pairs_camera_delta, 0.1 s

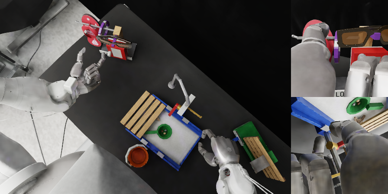R 222 171 857, -36 -5 93, -41 90 -11, 19, tips -40 -85 194, -36 -109 192, -19 -80 96, 0 -82 92, 20 -87 81. L -203 -172 858, 35 -90 -26, 77 12 62, 68, tips -52 63 200, -51 142 200, -17 78 100, 1 80 93, 21 83 84. Camera 998, 0 -21 -98

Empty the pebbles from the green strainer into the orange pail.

R: position x=-13 y=-3 z=+5 rotation rx=+0.9 ry=-1.1 rz=-2.3 grip=+3 thumb thumb_x=+0 thumb_y=+0 thumb_z=+0 index index_x=+0 index_y=+0 index_z=+0 little little_x=+0 little_y=+0 little_z=+0 | L: rotation rx=+0.0 ry=+0.1 rz=+0.0 grip=+2 thumb thumb_x=+0 thumb_y=+1 thumb_z=+0 index index_x=+0 index_y=+0 index_z=+0 ring ring_x=+0 ring_y=+0 ring_z=+0
